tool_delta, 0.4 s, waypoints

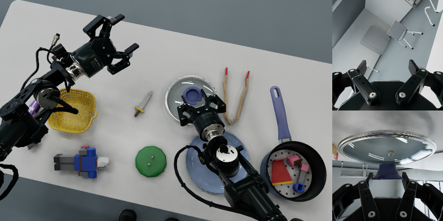R 82 920 313, -27 50 82, -95 0 -32, 61. L -91 727 427, 76 4 65, 33 84 -44, 88. Camera 992, 0 96 28, 100 0 0

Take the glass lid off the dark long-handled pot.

R517505515499499501460
